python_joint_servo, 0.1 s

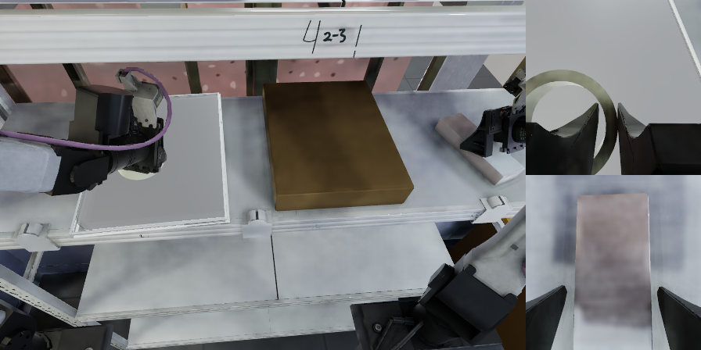R joints -49 122 80 -21 -49 -52, 382 -587 38, 77 26 -59, 29 -96 -5, 86. L joints -28 86 37 13 -8 -6, 348 148 75, 77 -25 -58, -31 -95 0, 18. Camera -95 -16 568, 61 -7 -79, -8 -100 3
right.servo_j([-0.862, 2.129, 1.401, -0.364, -0.850, -0.915])
right.gripper.move(0.086)
left.servo_j([-0.484, 1.507, 0.649, 0.225, -0.141, -0.100])
left.gripper.move(0.018)

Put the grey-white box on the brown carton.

right.servo_j([-0.862, 2.178, 1.337, -0.274, -0.850, -0.915])
right.gripper.move(0.087)
left.gripper.move(0.000)
